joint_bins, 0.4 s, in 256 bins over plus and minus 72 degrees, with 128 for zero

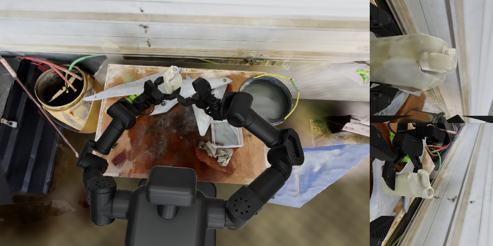R joints -71 -49 56 -116 -102 52 -29, 539 -24 295, 59 55 -59, 68 -73 0, 107. L joints -33 34 -29 -106 43 41 -6, 612 42 192, 72 -60 -35, -64 -77 0, 86. Camera 61 -46 1273, 29 1 -96, 7 -100 1

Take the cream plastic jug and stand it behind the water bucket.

128 128 128 128 128 128 128 255 124 126 124 133 123 126 116 130
